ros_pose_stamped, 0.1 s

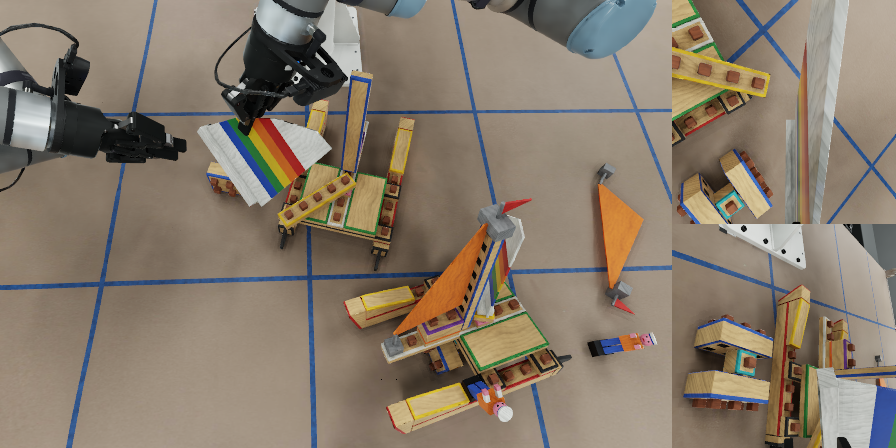R 435 -225 205, -15 79 -59, 10 61 79, 33. L 428 -101 255, 19 -39 -90, 65 -64 41, 4. Camera 851 -9 816, -41 6 -91, 5 100 5
right_pose: {position: {x: 0.4354, y: -0.2249, z: 0.2051}, orientation: {x: -0.012, y: -0.893, z: -0.442, w: 0.089}}
right_gripper: {position: 0.0328}
left_pose: {position: {x: 0.4282, y: -0.1012, z: 0.2551}, orientation: {x: 0.905, y: 0.365, z: 0.015, w: 0.220}}
left_gripper: {position: 0.0039}

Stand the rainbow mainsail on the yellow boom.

right_pose: {position: {x: 0.4344, y: -0.2254, z: 0.2057}, orientation: {x: -0.012, y: -0.893, z: -0.442, w: 0.089}}
right_gripper: {position: 0.0323}
left_pose: {position: {x: 0.4503, y: -0.0602, z: 0.2645}, orientation: {x: 0.814, y: 0.566, z: 0.030, w: 0.125}}
left_gripper: {position: 0.0001}
